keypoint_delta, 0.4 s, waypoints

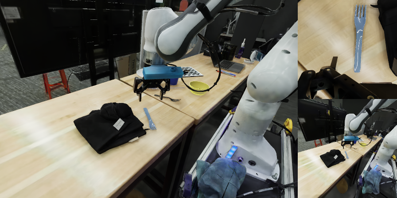R 34 356 578, 0 100 0, -97 0 -24, 89. Camera 458, 4 52 85, 100 -7 0

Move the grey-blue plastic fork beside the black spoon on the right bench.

R500515498500501499499501502
